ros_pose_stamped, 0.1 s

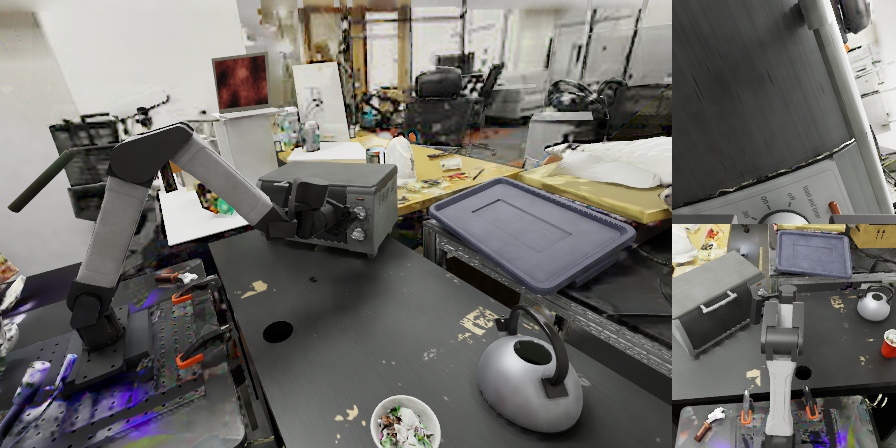R 575 6 142, 77 61 -20, 39 -18 90, 9. Camera 208 -643 475, 39 82 -43, 88 -47 -10
pose: {position: {x: 0.5751, y: 0.0061, z: 0.1418}, orientation: {x: 0.467, y: 0.619, z: 0.611, w: 0.158}}
gripper: {position: 0.0092}

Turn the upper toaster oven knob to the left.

pose: {position: {x: 0.5739, y: 0.0060, z: 0.1411}, orientation: {x: 0.435, y: 0.643, z: 0.592, w: 0.216}}
gripper: {position: 0.0000}
